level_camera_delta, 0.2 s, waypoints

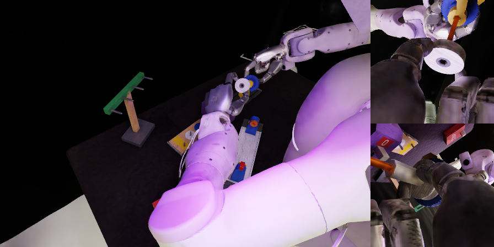R 261 508 665, -37 77 -52, 80 -1 -60, 14, tips -52 -85 193, -48 -103 193, -28 -77 100, -9 -79 93, 10 -87 83. L 180 453 558, 63 33 70, -55 -44 71, 43, tips -53 71 198, -53 127 200, -23 75 103, -3 77 97, 16 85 87. Camera 703, 0 75 66, 100 1 0

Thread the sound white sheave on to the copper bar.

R500500500500499500486t500501500i500500500l500500500 L501503501500499499457t500500500i500500500l500500500
